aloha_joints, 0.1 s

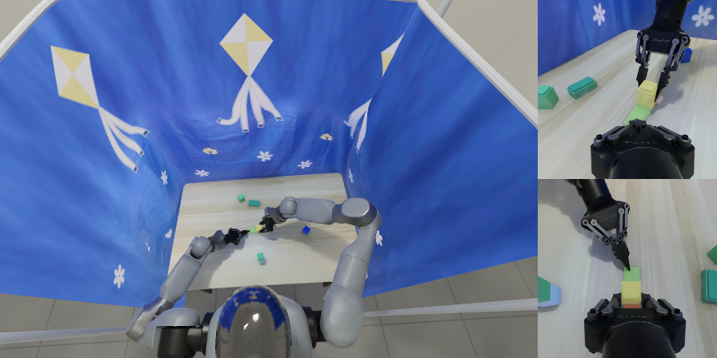R joints 24 65 -102 86 64 -12 -26, 452 -3 36, -1 50 -87, 100 2 0, 31. L joints 68 -52 -5 -98 -14 20 35, 446 57 21, 42 -71 -56, -87 -50 -1, 0. Camera 23 -25 1328, 49 -3 -87, -5 -100 0
[1.189, -0.904, -0.091, -1.703, -0.251, 0.353, 0.613, 0.00, 0.428, 1.132, -1.784, 1.496, 1.119, -0.215, -0.451, 0.31]

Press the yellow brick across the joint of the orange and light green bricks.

[1.192, -0.903, -0.086, -1.699, -0.249, 0.361, 0.613, 0.00, 0.425, 1.131, -1.785, 1.493, 1.119, -0.216, -0.448, 0.00]
